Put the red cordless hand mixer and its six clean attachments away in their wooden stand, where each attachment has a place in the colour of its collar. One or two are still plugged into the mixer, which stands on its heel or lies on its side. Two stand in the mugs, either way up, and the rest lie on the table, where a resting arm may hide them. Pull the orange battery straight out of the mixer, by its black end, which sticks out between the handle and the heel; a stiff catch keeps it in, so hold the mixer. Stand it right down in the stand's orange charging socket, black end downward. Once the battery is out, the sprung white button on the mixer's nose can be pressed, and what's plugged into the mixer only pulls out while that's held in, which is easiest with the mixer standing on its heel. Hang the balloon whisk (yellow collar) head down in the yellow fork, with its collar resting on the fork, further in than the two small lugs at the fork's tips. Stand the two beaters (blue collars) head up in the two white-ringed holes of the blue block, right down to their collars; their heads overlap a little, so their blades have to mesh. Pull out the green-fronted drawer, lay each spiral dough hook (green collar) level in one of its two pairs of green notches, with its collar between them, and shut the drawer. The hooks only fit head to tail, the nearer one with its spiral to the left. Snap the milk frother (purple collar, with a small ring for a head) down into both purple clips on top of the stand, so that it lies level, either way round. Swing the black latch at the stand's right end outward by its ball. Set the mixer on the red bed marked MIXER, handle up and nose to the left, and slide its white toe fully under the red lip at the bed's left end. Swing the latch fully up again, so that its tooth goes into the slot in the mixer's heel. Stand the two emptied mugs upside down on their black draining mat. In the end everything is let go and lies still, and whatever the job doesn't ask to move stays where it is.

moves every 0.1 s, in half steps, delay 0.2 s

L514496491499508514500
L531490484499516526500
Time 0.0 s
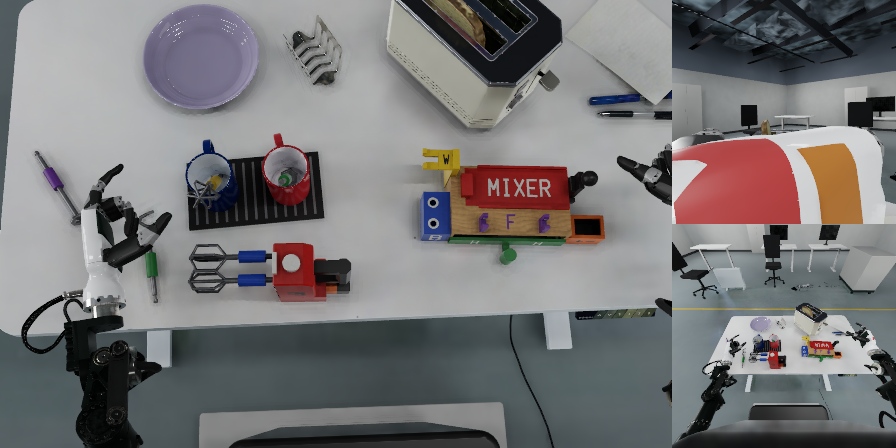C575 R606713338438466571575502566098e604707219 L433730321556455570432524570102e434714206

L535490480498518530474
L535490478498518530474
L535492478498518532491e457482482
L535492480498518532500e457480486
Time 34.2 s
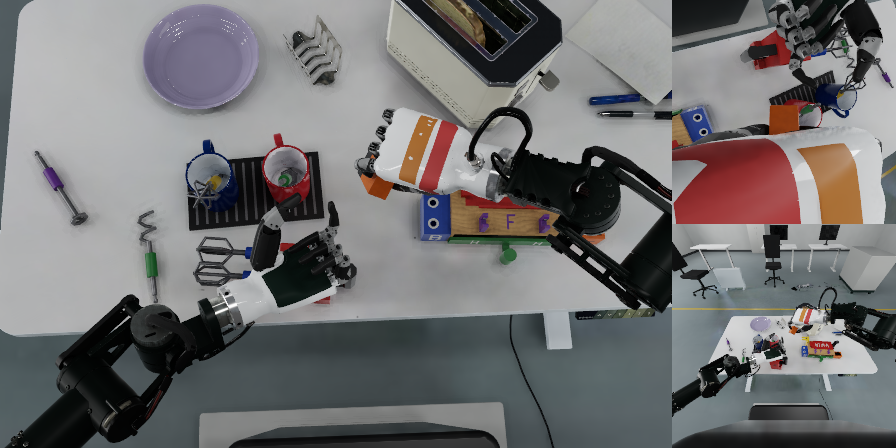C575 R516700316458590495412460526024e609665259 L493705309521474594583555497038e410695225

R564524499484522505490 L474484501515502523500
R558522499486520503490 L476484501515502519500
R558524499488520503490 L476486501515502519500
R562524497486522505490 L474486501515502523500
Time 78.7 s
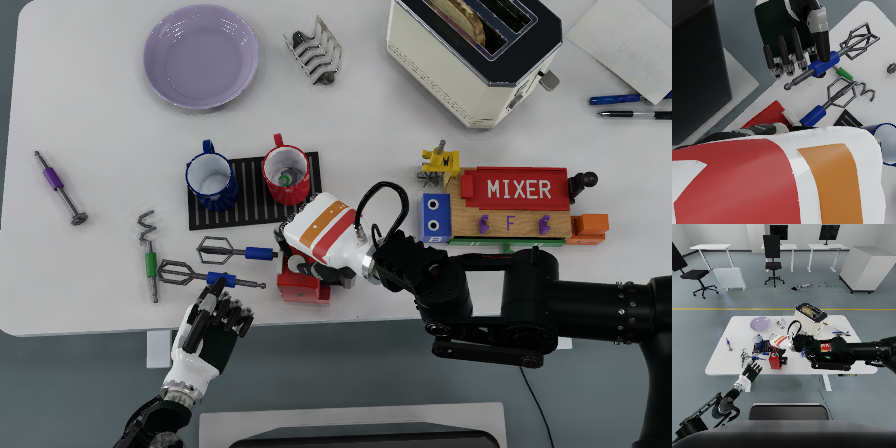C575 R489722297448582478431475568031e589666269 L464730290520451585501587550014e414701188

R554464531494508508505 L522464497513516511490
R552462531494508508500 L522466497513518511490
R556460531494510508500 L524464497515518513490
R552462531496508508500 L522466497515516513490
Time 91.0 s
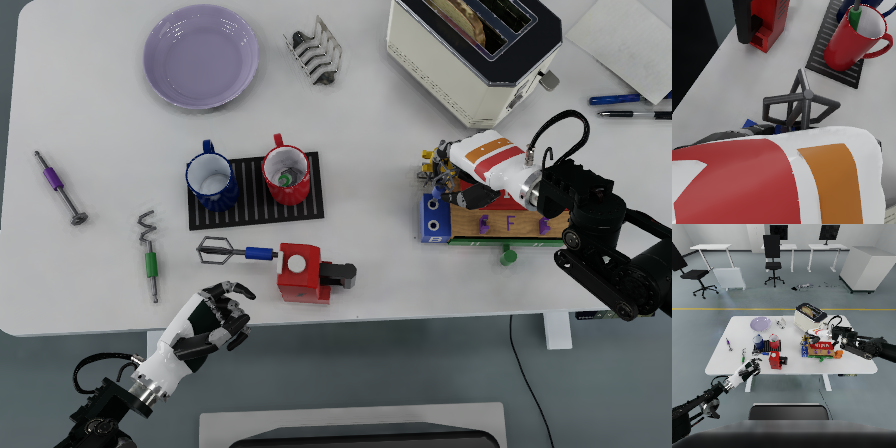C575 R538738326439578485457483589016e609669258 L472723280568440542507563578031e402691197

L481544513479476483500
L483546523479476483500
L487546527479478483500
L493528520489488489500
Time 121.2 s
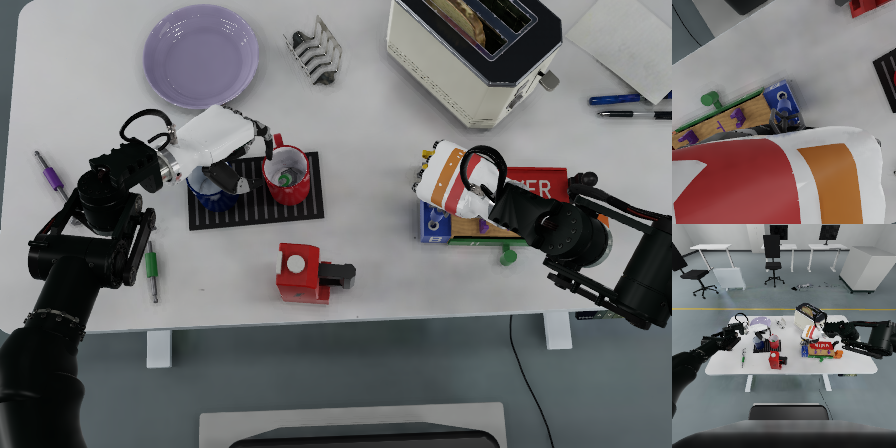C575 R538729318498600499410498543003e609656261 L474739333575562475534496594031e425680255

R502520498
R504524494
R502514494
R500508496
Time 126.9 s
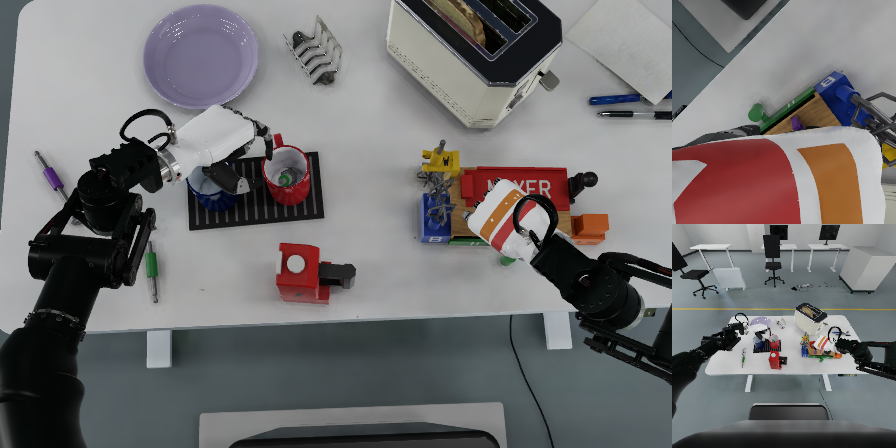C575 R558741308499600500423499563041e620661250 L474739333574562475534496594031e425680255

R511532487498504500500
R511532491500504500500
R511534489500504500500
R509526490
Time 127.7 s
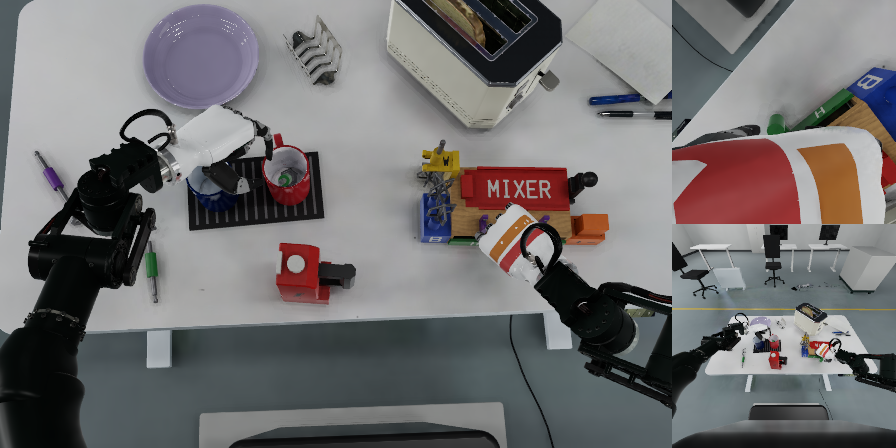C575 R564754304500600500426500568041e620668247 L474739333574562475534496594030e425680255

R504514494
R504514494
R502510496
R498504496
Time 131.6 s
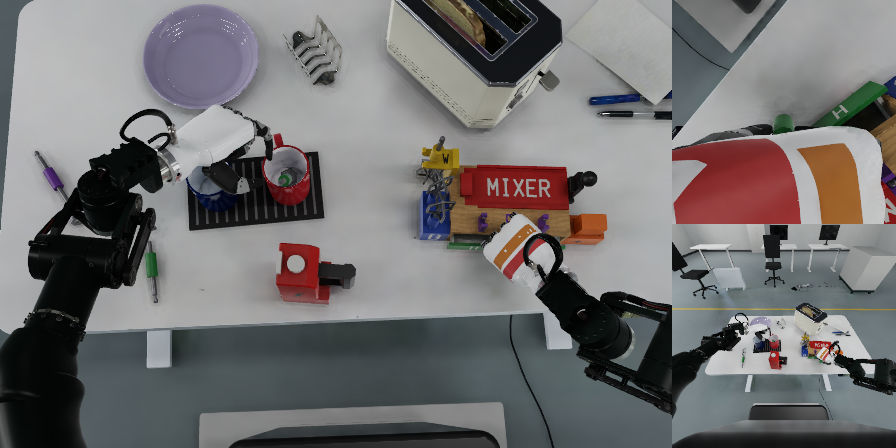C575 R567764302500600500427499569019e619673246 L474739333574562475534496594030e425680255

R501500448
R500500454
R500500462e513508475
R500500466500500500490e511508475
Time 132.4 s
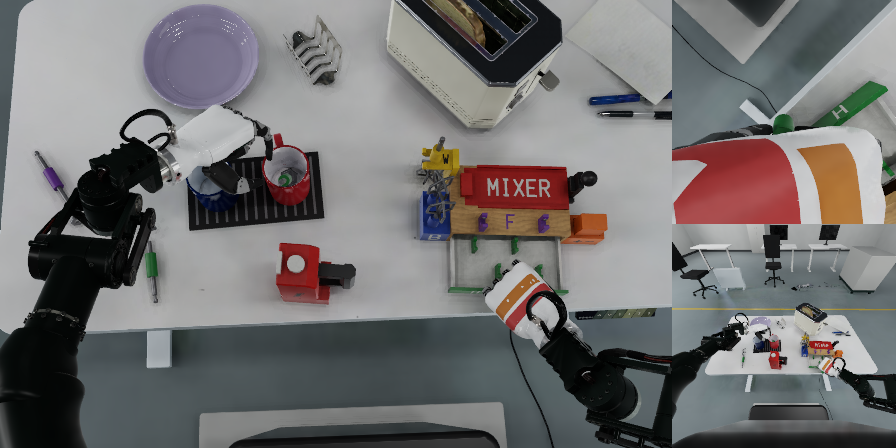C575 R567764286500600500427500568019e624673238 L474739333574562475534496594030e425680255

R501500490
R501500486
R501500484e507508482
R501500486e507508480
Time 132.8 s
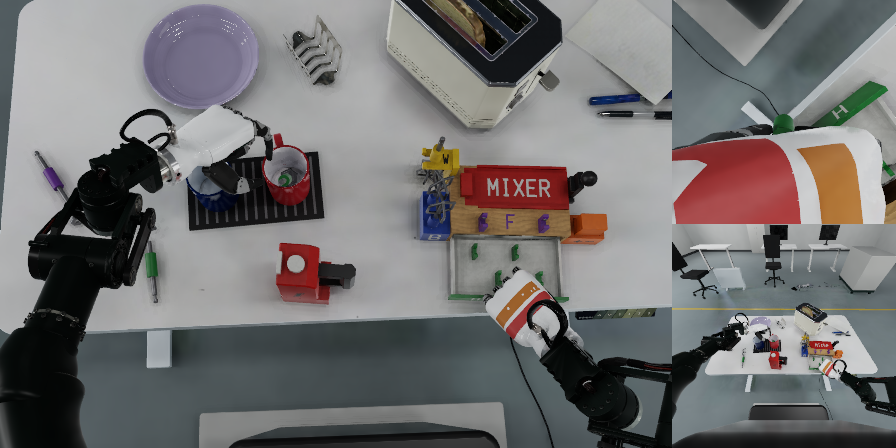C575 R567764283500600500427500568019e625674236 L474739333574562475534496594030e425680255

R501500490
R500500496
hold
hold
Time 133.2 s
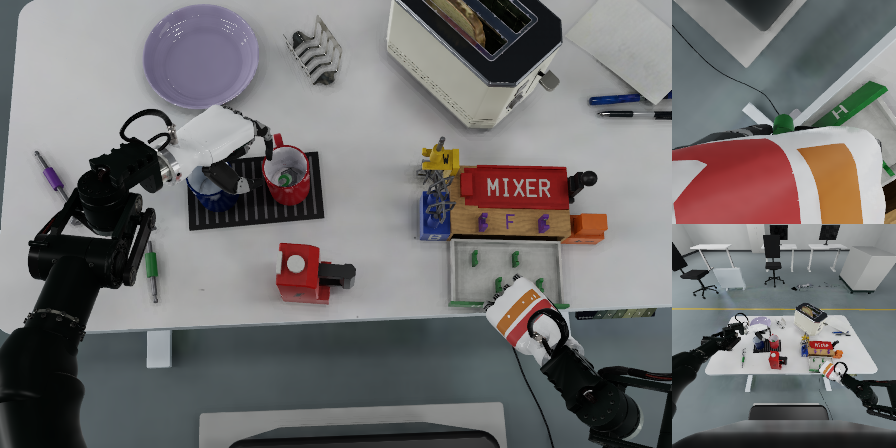C575 R567764281500600500427500568019e626674234 L474739333574562475534496594030e425680255

hold
R500500500500500500514 L506504496507496512500
R500500500500500500514 L510506493515490523500
R500500500500500500508 L515508483515490523500
R500500500500500500505 L515510483515490523500
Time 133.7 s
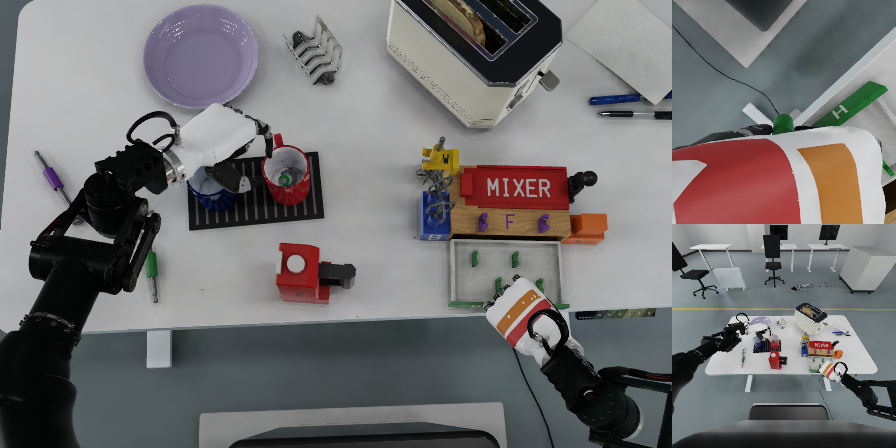C575 R567764281500600500427499568021e626674234 L474739333571568480532494595030e422680254

L515510485515490525500
L515510485515490525500
L515512487515490523500
L517514487513490521500
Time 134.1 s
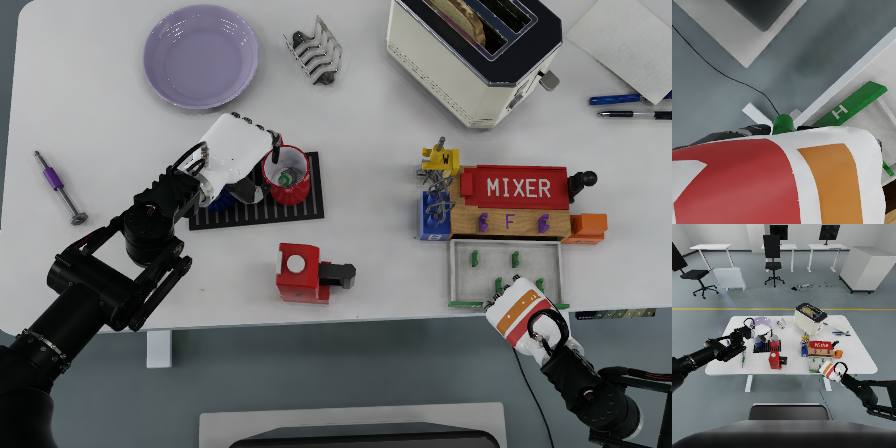C575 R567764281500600500427499568023e626674234 L477740331558581495525488596030e418680251

Re503506490 L515512489507494512500
Re503506488 L512510493
R500502496 L508512498
L508514498
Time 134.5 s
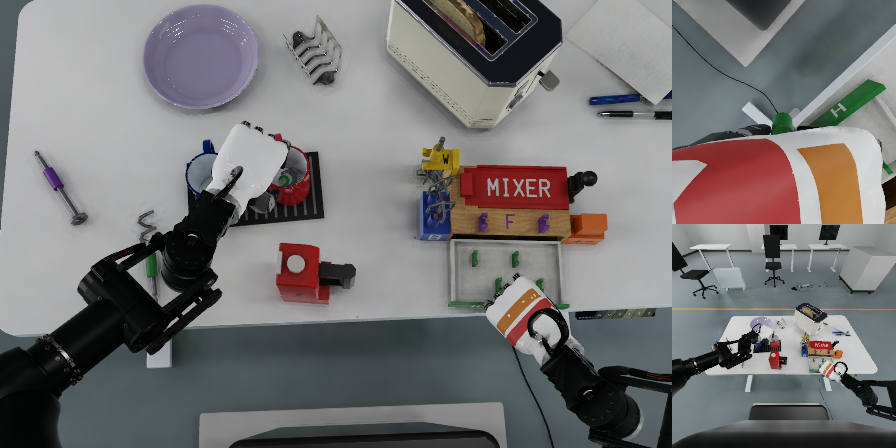C575 R567764281500600501427499568023e626675234 L480742330548588506521482596030e419682250

L508516498500500502500
L504512498
L502506498
L498504500
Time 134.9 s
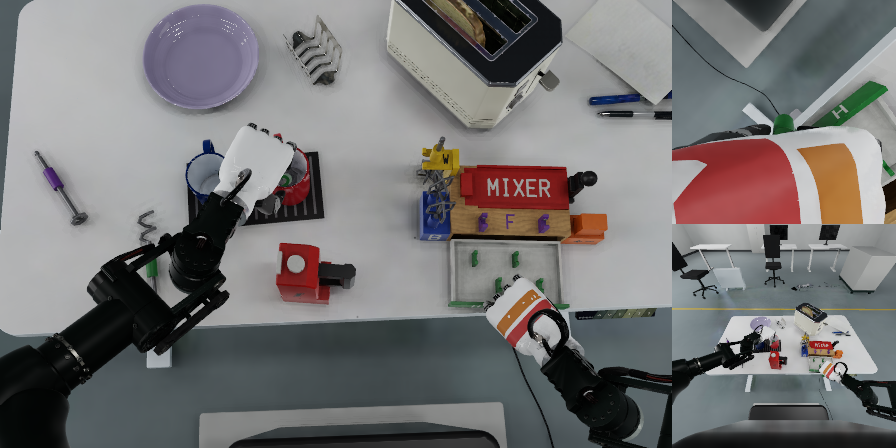C575 R567764281500600500427499568023e626675233 L482744330547588506521482596030e421683251

L498504500
L498504498
hold
hold
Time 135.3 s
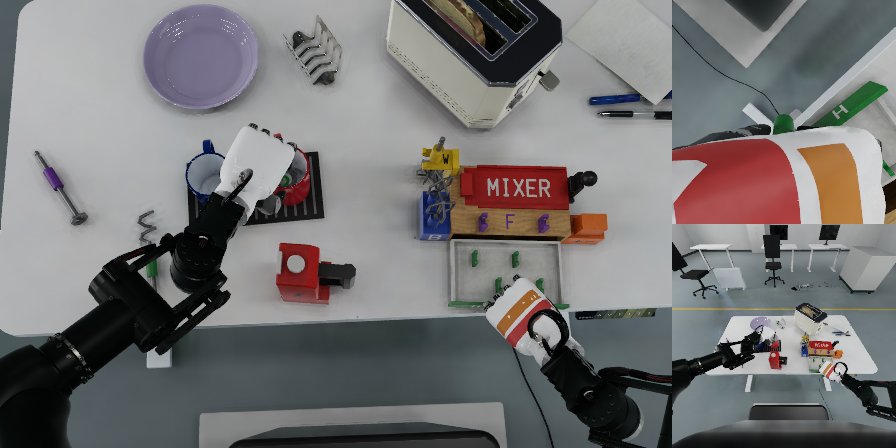C575 R567764281500600500427499568023e626675233 L482744330547588506521482596030e421683251

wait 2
L500502500
hold
L500502500500500500477
L500502500500500500477
hold
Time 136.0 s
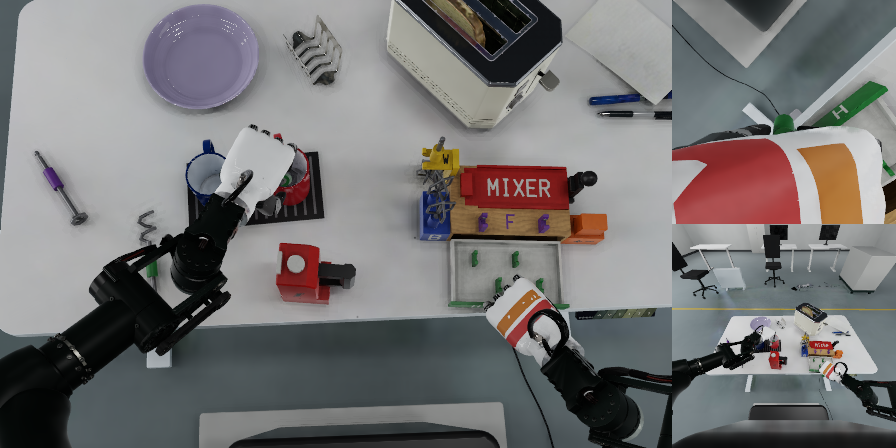C575 R567764281500600500427499568023e626675233 L482745330547588506521482596012e421683251

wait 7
L500486502500500500492
L500470504500500500492
L502444506502500500492
L504424508
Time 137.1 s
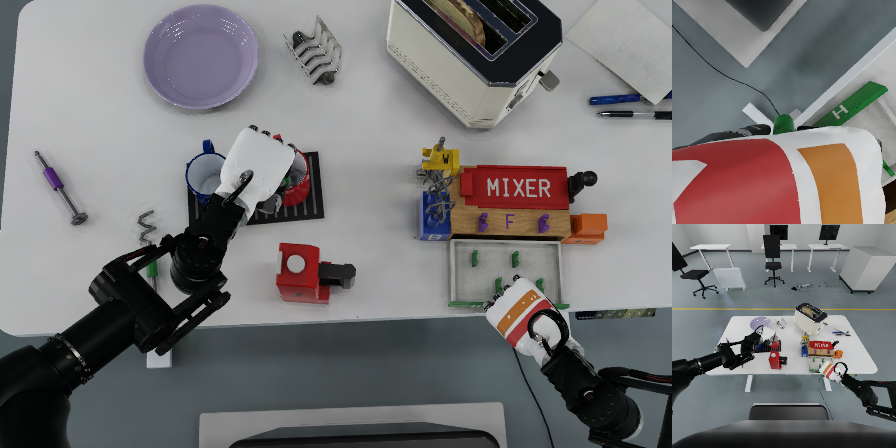C575 R567764281500600500427499568024e626675233 L481743329547588505521484596011e420682251

L504414508
L504410508
L506408508
L506408508
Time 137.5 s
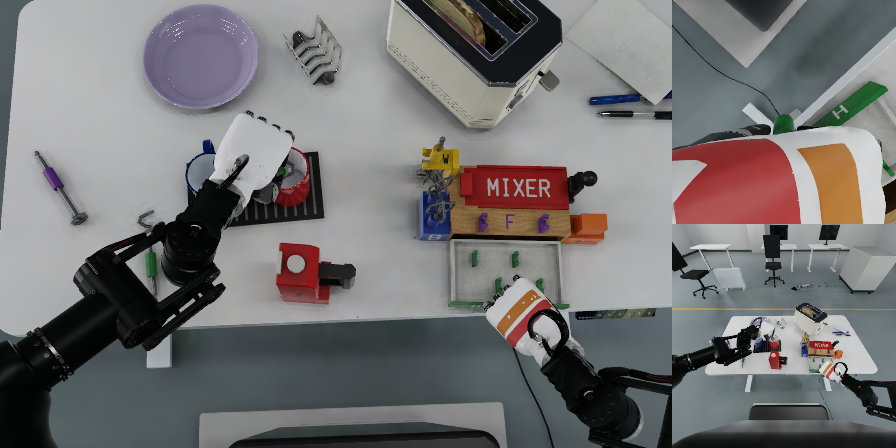C575 R567764281500600500427499568024e626675233 L481729330546589505521484596011e417676252

L504440506
L502474506e500502498
L502492502e502508498
L504494500
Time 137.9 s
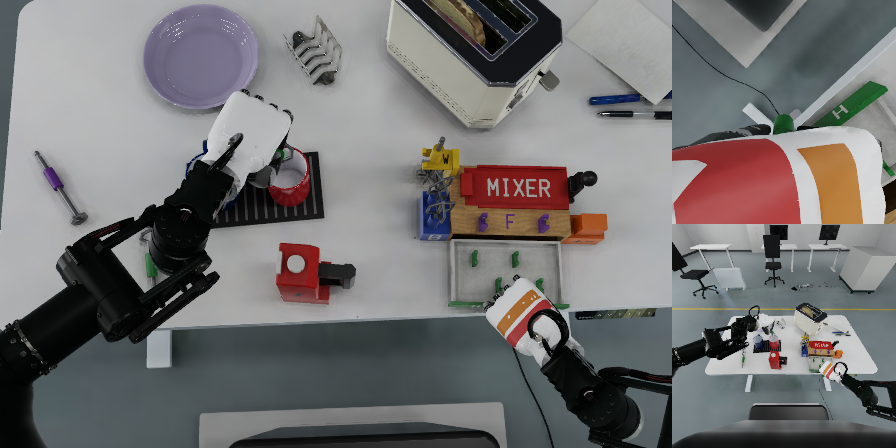C575 R567764281500600500427499568024e626675233 L482718331546588506521483596011e415671253

L502494500
L502494502
L500494502
L500496502
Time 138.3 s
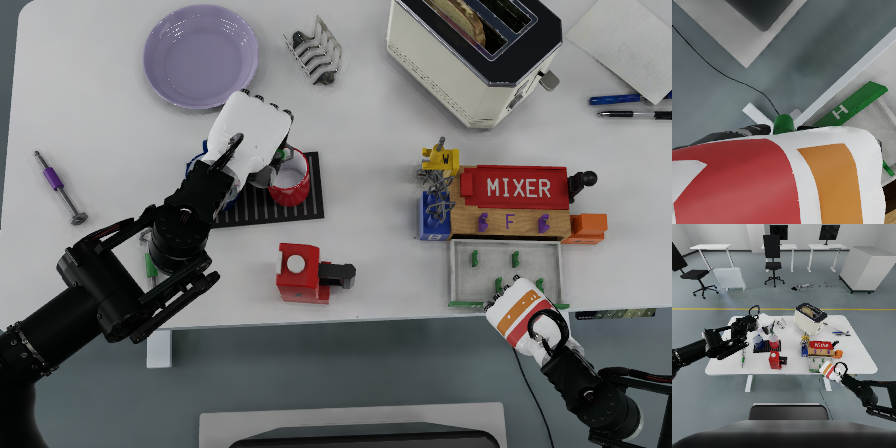C575 R567764281500600500427499568024e626675233 L482718330547588505521483596011e415672253

hold
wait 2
R500470502500502502500 L516490493494504494493
R500440502 L531484486489510489493
R500452506 L522486491494508494493
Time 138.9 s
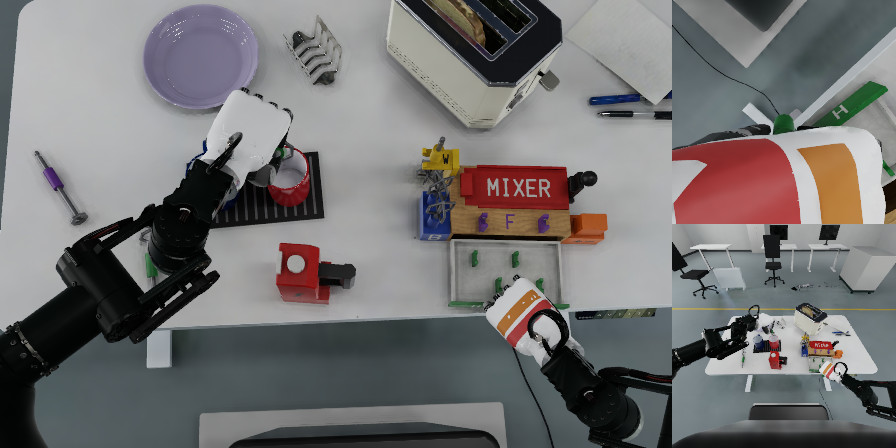C575 R567762280499600500427500569024e626674233 L483717330548587503522484596011e415672253

R489460511495508514508 L522486491492508494493
R481452517489516525508 L533484484489512489493
R479446527491518528506 L537478484489512487493
R477450527491518528500e507490486 L535482482487512487493
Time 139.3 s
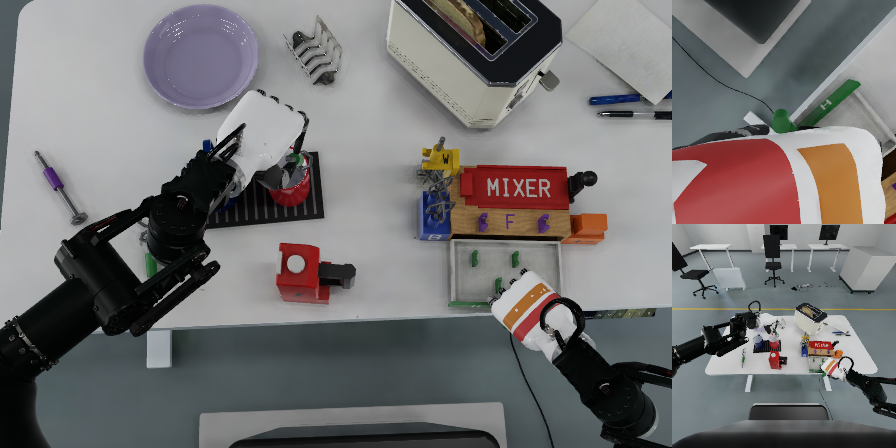C575 R565753281492600496431497572027e628669231 L488714327553585495528488595011e416671254

R477452527490518530500e507494486 L537484484487512487493
R479458521488518529500 L537486484489512487493
R481460523489518527500 L537486482489512487493
R479458525491518528500 L537488482487512487493
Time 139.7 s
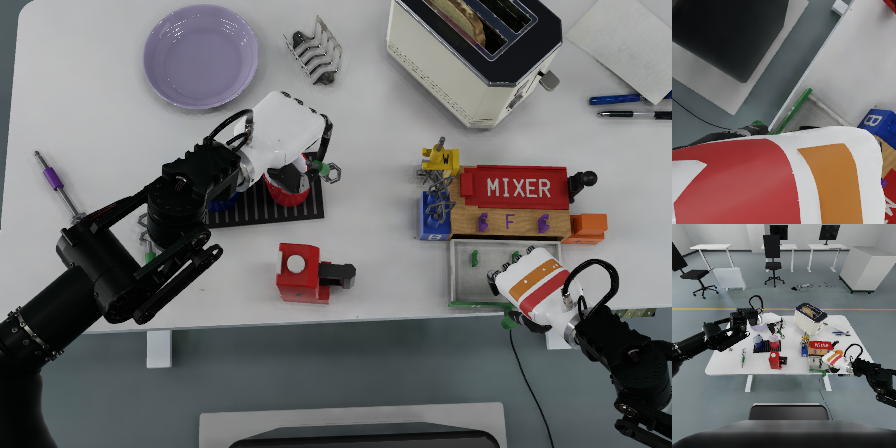C575 R559742286466594489444490582028e630666230 L497710323561577480537495593011e418670256

R479460527491520528500 L537490484487512487493
R481462525489520527500 L537492484487512487493
R479462525489518527500 L537494482487512487493
R479464525491518528500 L537496482489512487493
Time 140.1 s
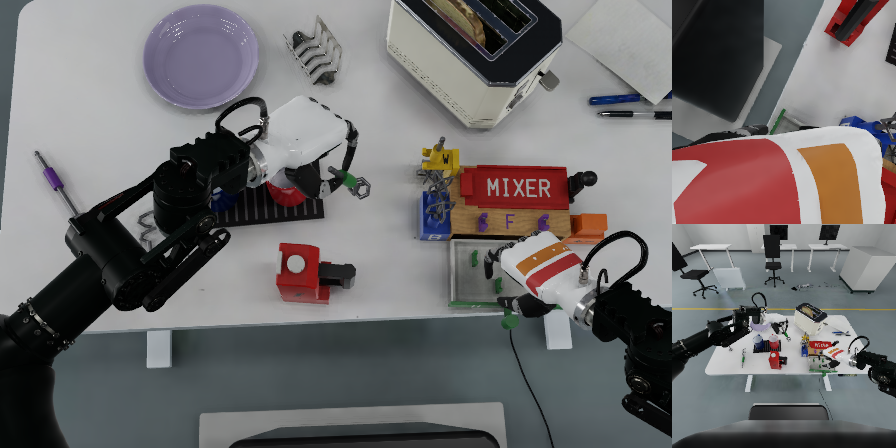C575 R554734290446583487459488591028e630665229 L505708319565568467545500589011e422670258

R477466525490518530500 L537498482489514487493
R477470523488518529500 L537500482487514487493
R477472523488520529500 L537504482487512489493
R477472523488520529500 L537506482487512489493
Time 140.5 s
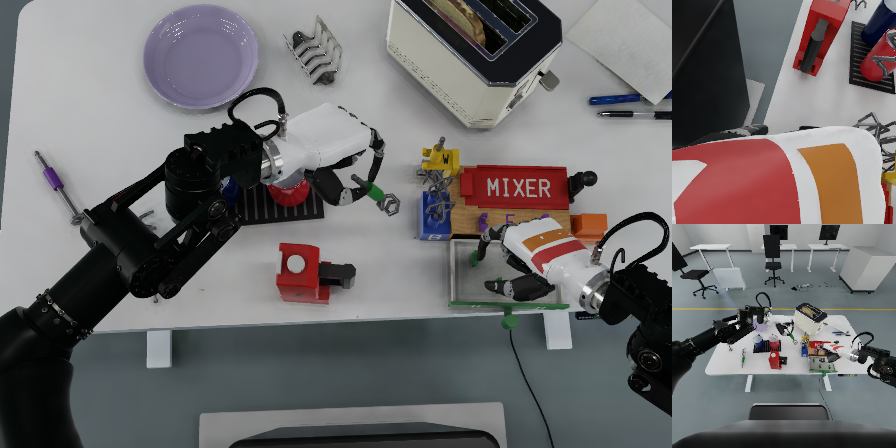C575 R550728294430570489473488595028e630665230 L512707315568560456553502585011e426671260

R477476521488518529500 L537508480487512487493
R477476521488518529500 L537508482487512487493
R477478521487518527500 L537510480485514489493
R477478521489518527500 L535510482487512489493
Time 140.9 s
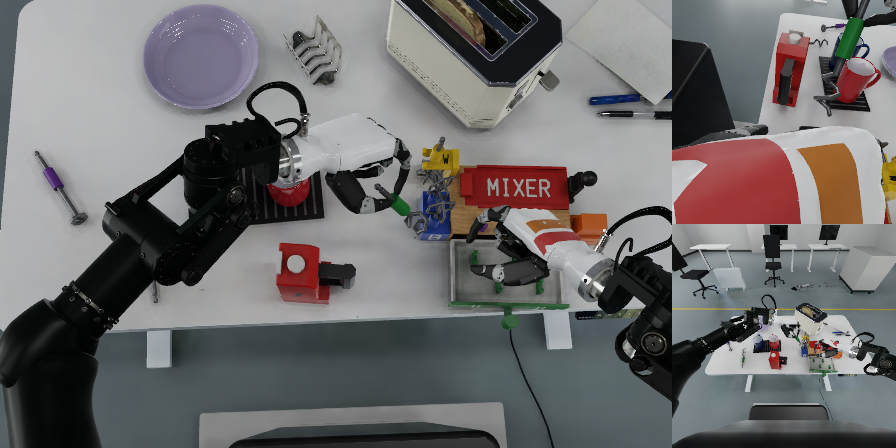C575 R545722299415552494489493599028e629668230 L520708311568548445561505579011e431672262

R485488513493512516500e494524498 L520506491492506494493
R488492509493510516500 L506504498
R483488511491512520500
R485490513491512518500
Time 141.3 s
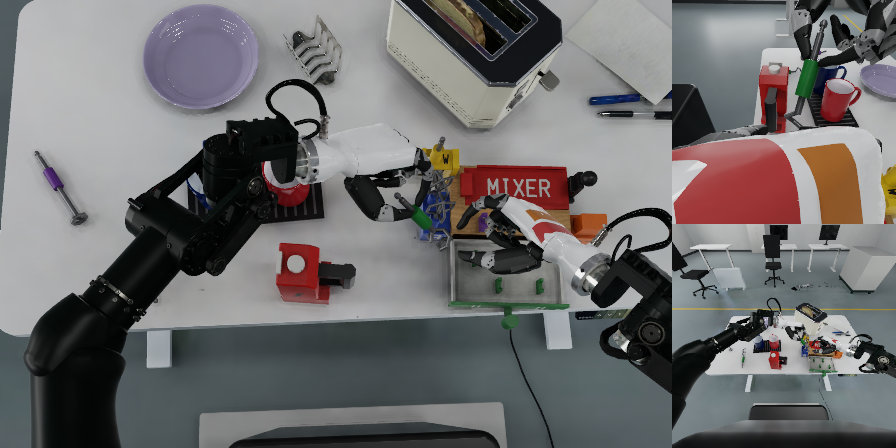C575 R541717302406535501501500600028e628673231 L525709309567540437566506575011e437674263

R491494510495506510500
R496496508498506508500
R494494508495508510500
R490494507495508512500
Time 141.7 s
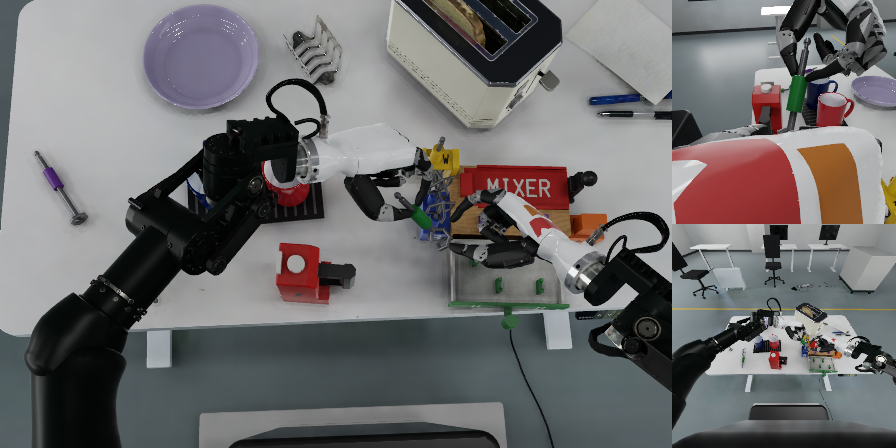C575 R539716304404527506507504600028e627676231 L525709309567540437566507575011e437674263

R490494507495506512500
R490494507495506512500
R494494508496506508500
R498498502
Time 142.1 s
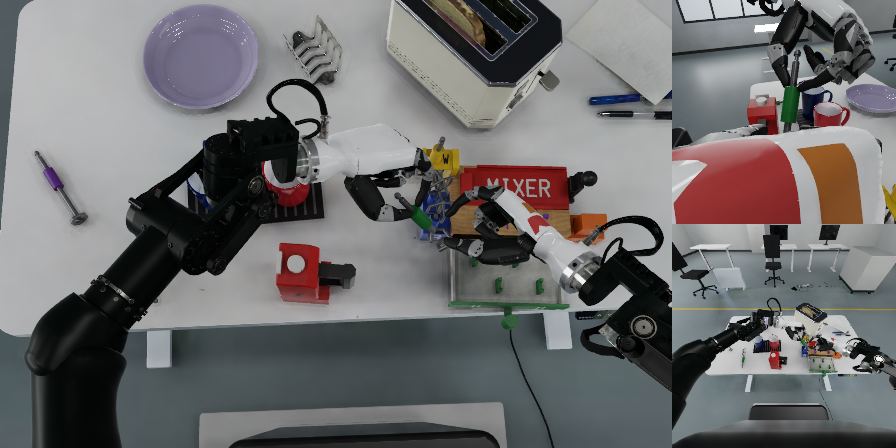C575 R537714305402520509511508599028e626677231 L525709309567540437566507575011e438674263

hold
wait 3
R486504505
R476508507
R474508505
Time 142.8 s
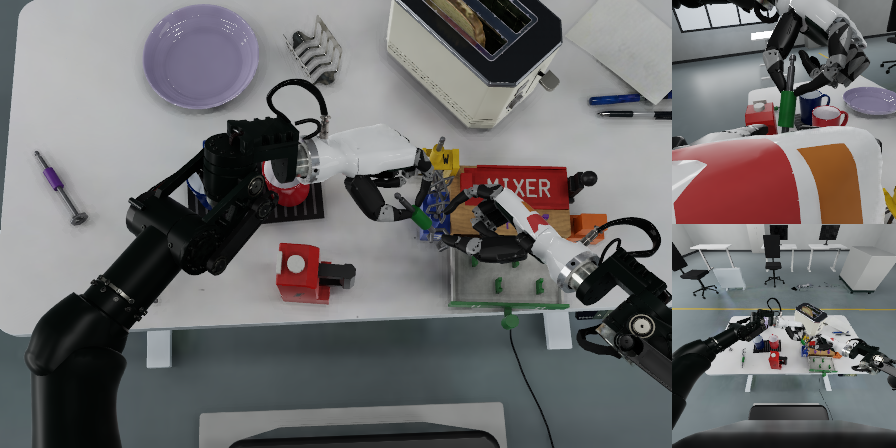C575 R536714306402518511513510599028e625679231 L525709309567540437566507575011e438674263

R482508505
R486506503
R486504503
R484504503
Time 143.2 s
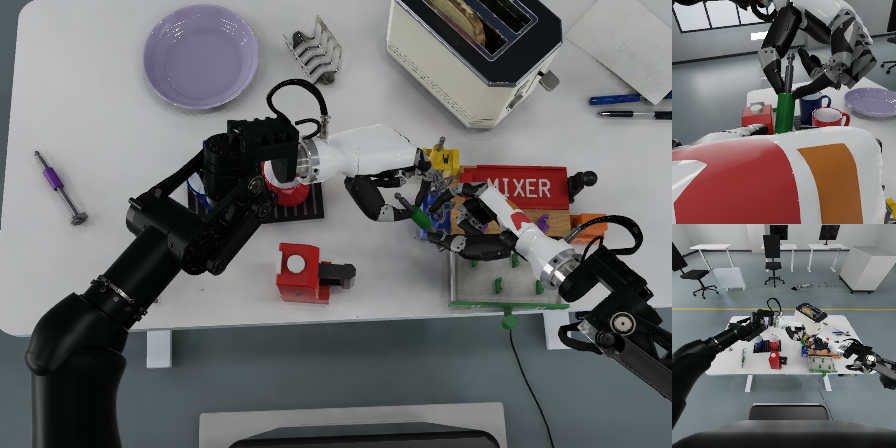C575 R532716307402517511513510599028e623682234 L525709309567540437566507575011e438674263

R486504503
R486504501
R492502502
R496500500502500500474
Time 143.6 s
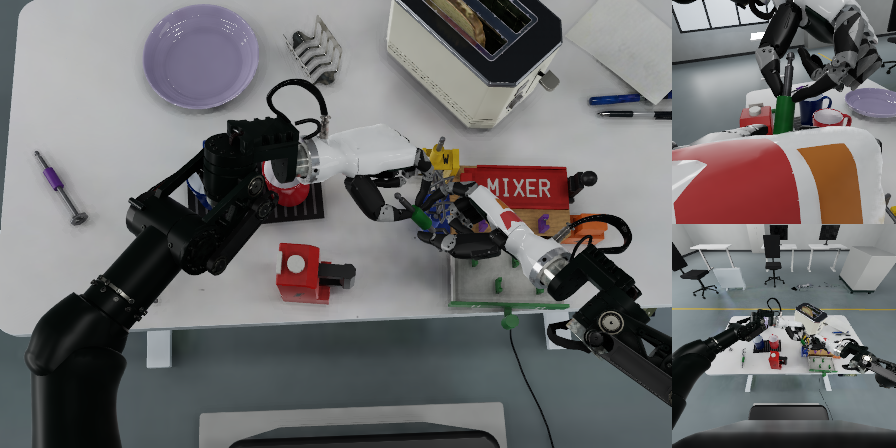C575 R529716308402517511513510599028e621683235 L525709309567540437566507575011e438674263

R500502500502500500474
R498502500500500500493
R500502500500500500494
R500502500500500500494
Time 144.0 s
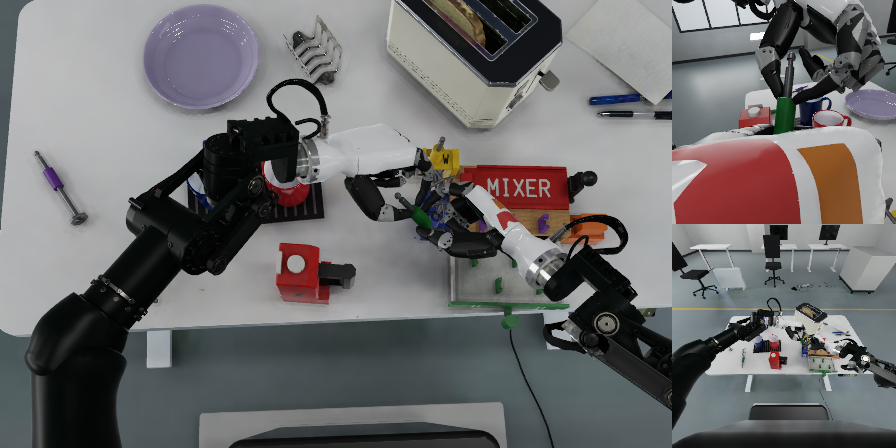C575 R528716308402517511513509599015e620684235 L525709309567540437566507575011e438674263

R500500500500500500494
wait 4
L500500498500500500529
L500500498500500500529
L500500500500500500518
L498502502500500500505
hold
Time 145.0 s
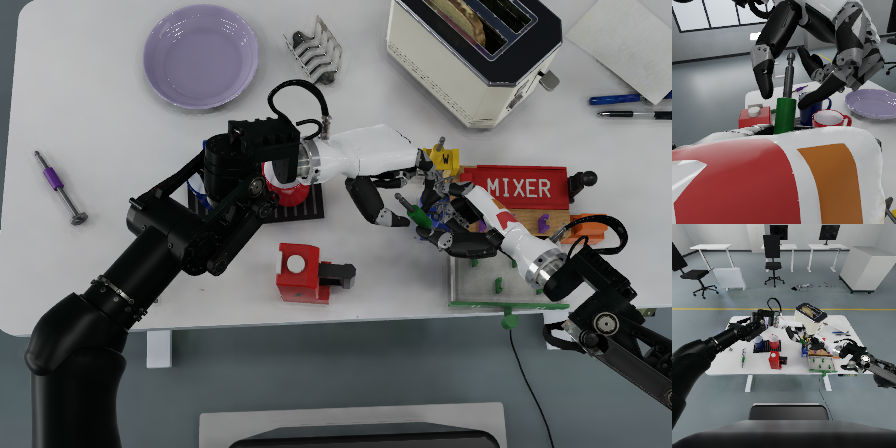C575 R528716308402517511513509599015e620684236 L525709308567540437566507574029e438674263

hold
hold
L489494509
L481490519
L479486521
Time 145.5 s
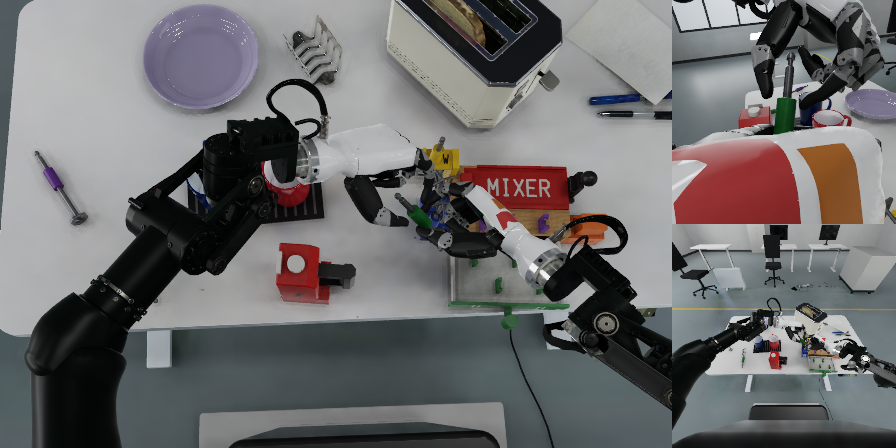C575 R528716308402517511513509599015e620684236 L525709309567540437567507574030e438673264

L487492511
L489494509
L489492511
L489492511
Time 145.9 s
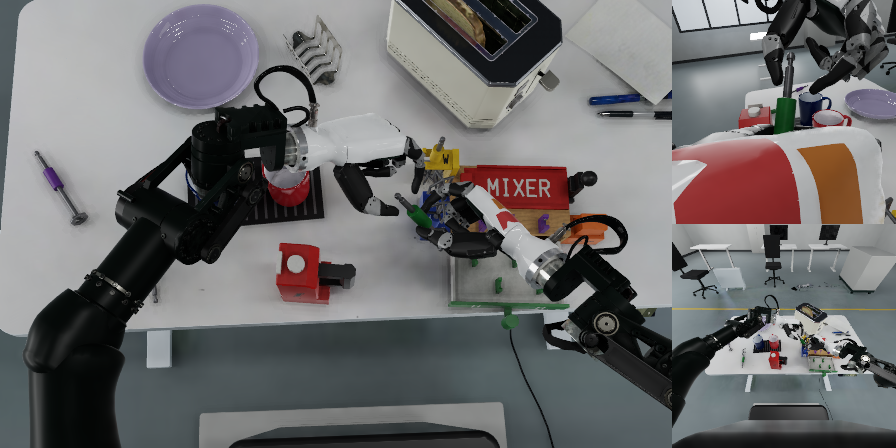C575 R528716308402517511513509599015e620684236 L522707312567540437566507574030e438672264

L489492509
L489494509
L489492509
L494494508
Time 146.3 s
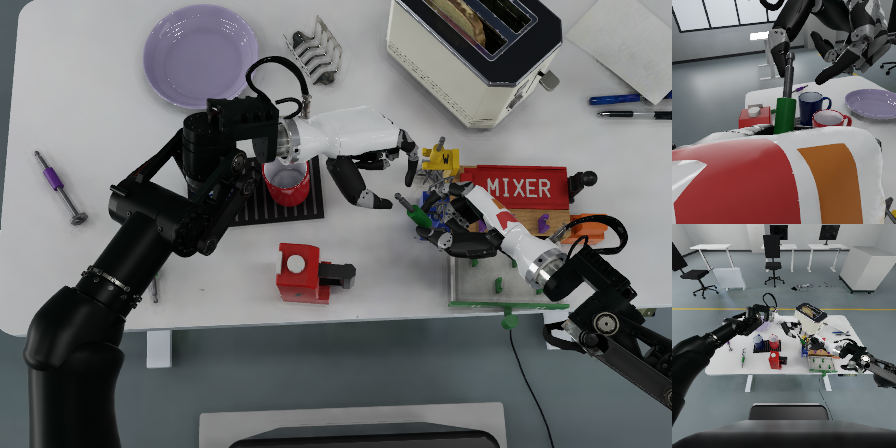C575 R528716308402517511513509599015e620684236 L519706314567540437566507574030e438670265

L498496504
hold
hold
hold
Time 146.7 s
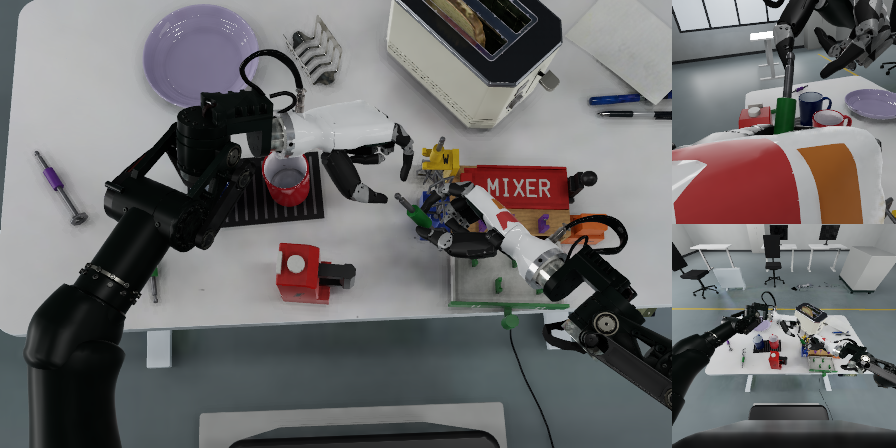C575 R528716308402517511513509599015e621684235 L518706315567540437566507575030e437669265

R516516499505500488490 L472510501508498504500
R532532498511498475490 L444520501515494511500
R530528498509500478490 L448522503512492509500
R526524497507500482490 L454526494512494509500
R528530497509500478490 L446536489515494511500
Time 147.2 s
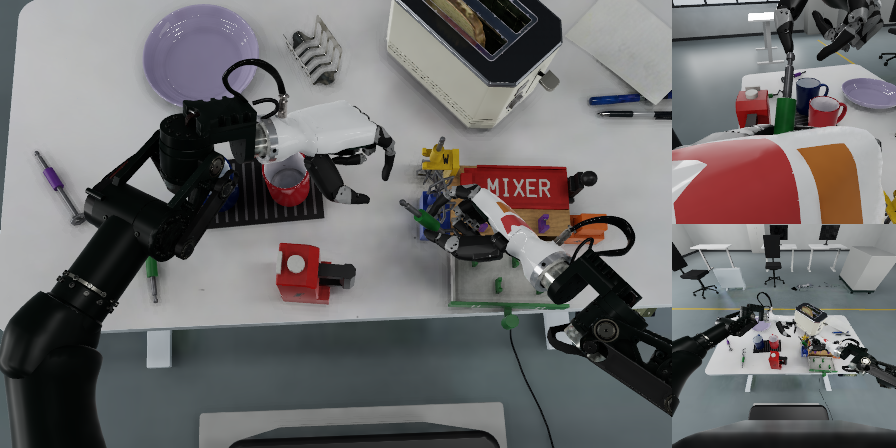C575 R532720307405528512513502599015e622682235 L511708315567548443564504577030e430670262

R532532498509500478490 L441540487515494513500
R532532496507500478490 L441540485515496513496
R532532496509500476490 L441538487517498513500
R530530496509500478490 L441540487515496515500
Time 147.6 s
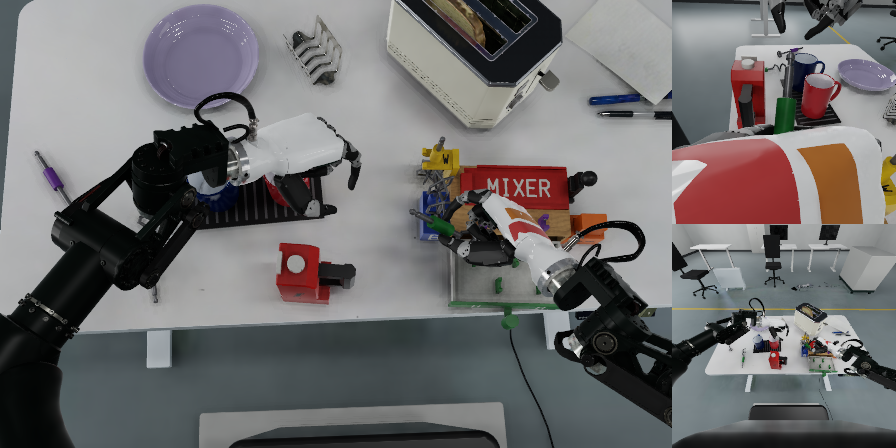C575 R538725307409540514512494599015e623680234 L501714314564559451561500580030e421671257

R532532496507500478490e506486502 L441540487515498515500
R532534496509500476490e506486504 L441540487515500515500
R532528498511500477490 L441540487513500515500
R530530496509500478490 L441540485513502515500
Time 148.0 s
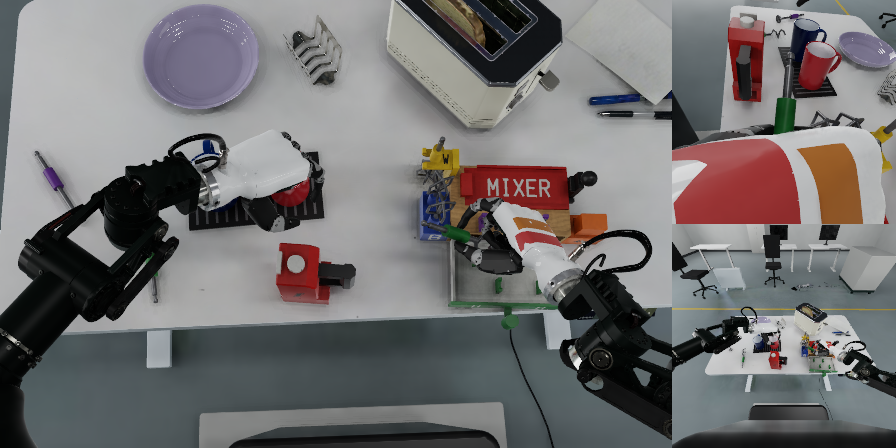C575 R545732307418555518510483598015e624678234 L487723312557573461560496580030e411671250

R532532496509500478490 L441540485513504515500
R532534496507500478490 L443540485513504515500
R532532496507502478490 L441540487511504515500
R534532496509502476490 L439540487511506515500
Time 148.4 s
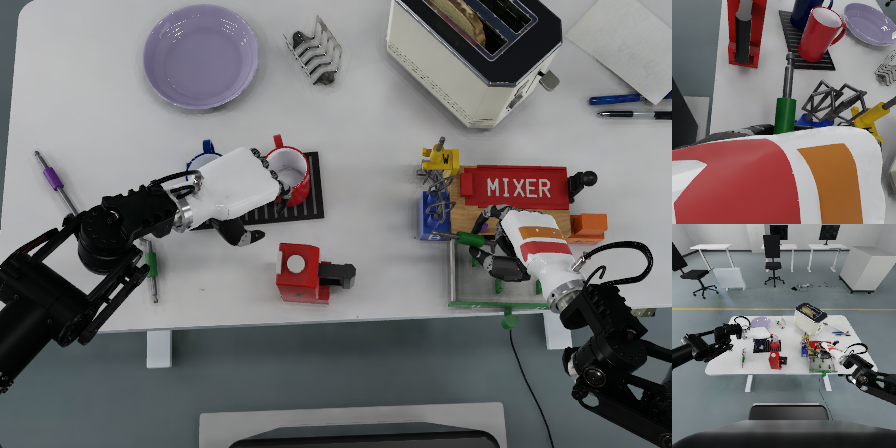C575 R550737306426564521506475597015e624678234 L477730309549581468562494578030e406671245

R530534496509500478490 L441540487511506515500
R530534496509500478490 L439540487509506514500
R530534494509500478490 L439540487507508514500
R530534494507500478490 L438540489507508514500
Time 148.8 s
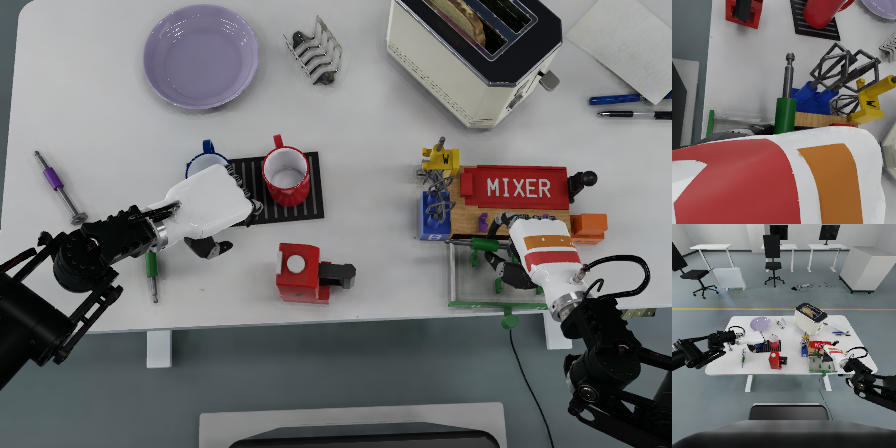C575 R557743306438574527501467594015e624679233 L465738307538589474566494575030e403670240

R530536496507500478490e491552449 L439542487507510514500
R532540494507502478490 L437542487507512514500
R533542490507504480490 L439540487507512514500
R520542497503502488490 L439540487505512514500
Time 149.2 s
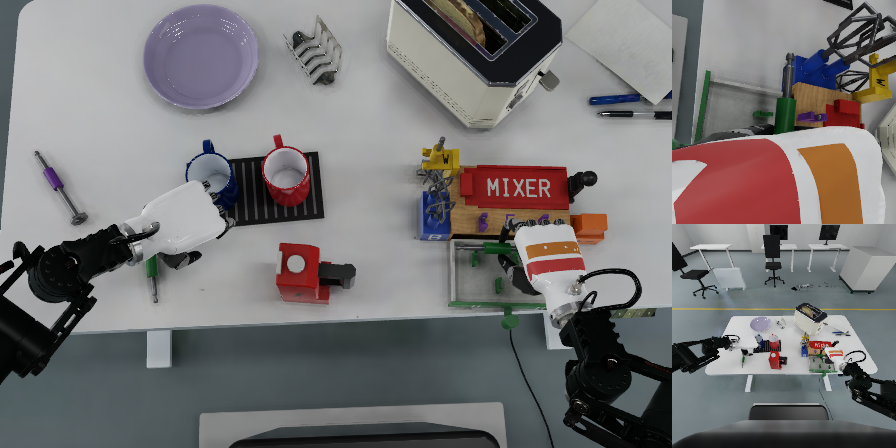C575 R563750306452581533493459591015e622686227 L451747305525594478574496568030e401670237

R510544501 L439540487503514514500
R504536504500502498490e479534479 L442536489503512512500
R502524502e479532473 L464524492502506508500e503488512
R504516496 L470522492500506506500e505486518
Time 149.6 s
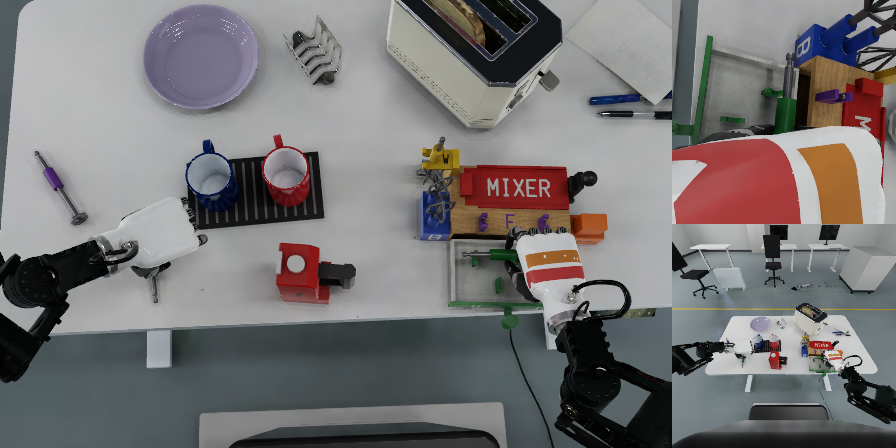C575 R566756306457583535492458590015e620692223 L440754303514597480580501561030e400671237

R504504498 L468516498502510508500
L470516496500508506500
Re491514480 L478512497500506504500
Re489518475 L480512497502504504500
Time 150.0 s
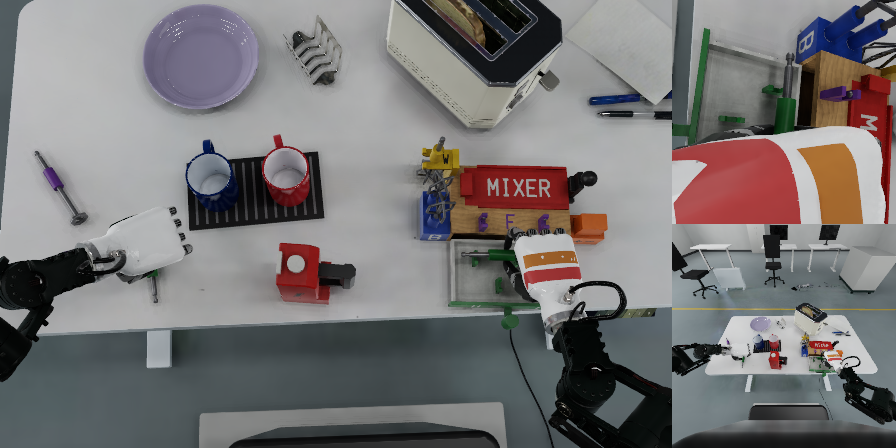C575 R566759306457583535492458590015e618696220 L434758301509598480583504556030e401670239

R500504496 L484512495
L486512495500504502500e507492514
L486510495e507490516
L484506499500504506500
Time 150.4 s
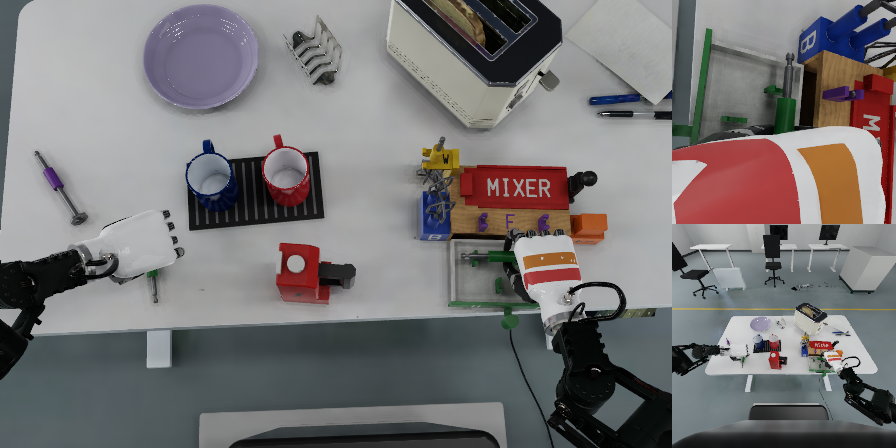C575 R566759306457583535493458590015e616697217 L430761300506598480585505553030e402670240

Re489514479 L488506499
Re491514482 L494504500
hold
hold
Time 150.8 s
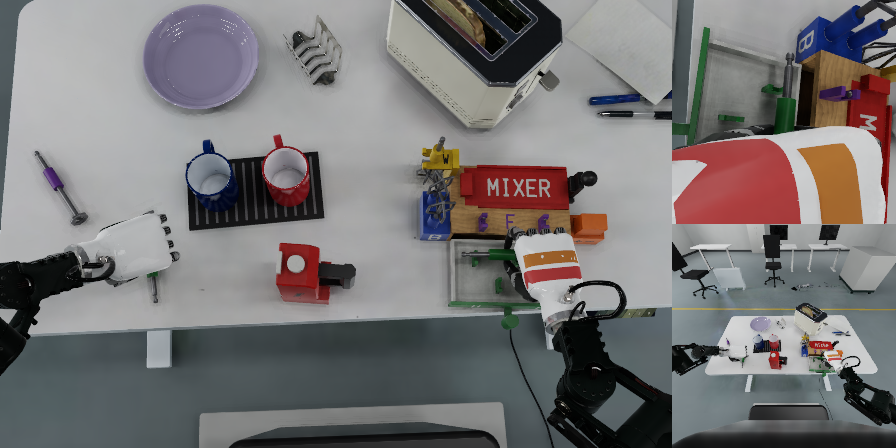C575 R566759306458583535492458590014e616698216 L428761301504598480585507551030e403670241

hold
hold
hold
hold
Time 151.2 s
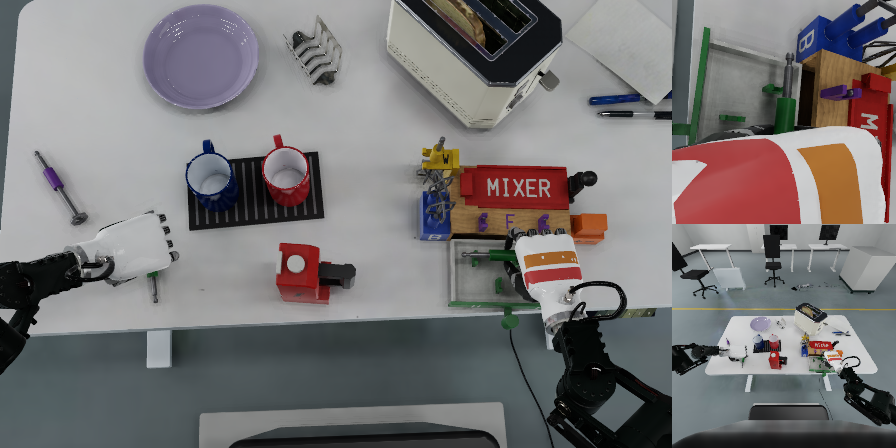C575 R566759306458583535493458590014e615699215 L428762300504598480585507551030e403670241

hold
hold
R500508500
R500516502
R502518500
